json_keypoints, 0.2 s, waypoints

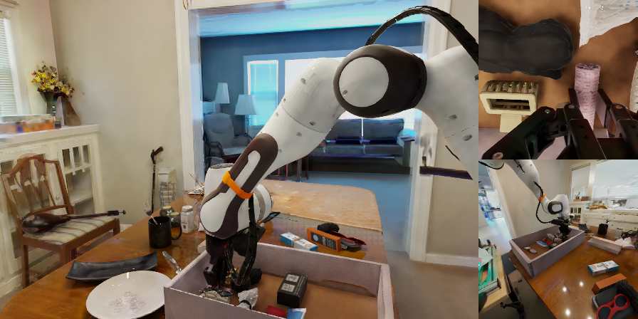R 626 -125 29, 5 -2 -100, -10 99 -2, 24. Camera 197 548 539, 47 -86 -19, -88 -48 -1
{"arm": {"points": [620.6, -123.1, 148.4, 628.5, -146.9, 29.0, 624.0, -103.3, 28.1]}}

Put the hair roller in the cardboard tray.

{"arm": {"points": [621.5, -123.7, 145.6, 632.2, -150.9, 25.9, 625.9, -95.1, 25.8]}}
